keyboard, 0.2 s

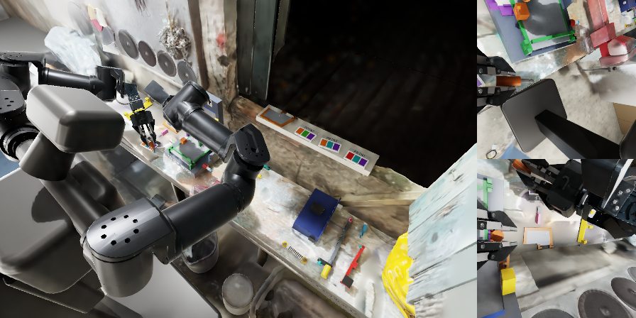R -243 664 753, -30 71 63, 63 -35 69, 16. L -352 751 707, 27 77 -58, -90 0 -43, 16. Camera 824, 0 77 64, 100 0 0

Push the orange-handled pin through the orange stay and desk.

R> a1 f3 w1 x16 L> x16
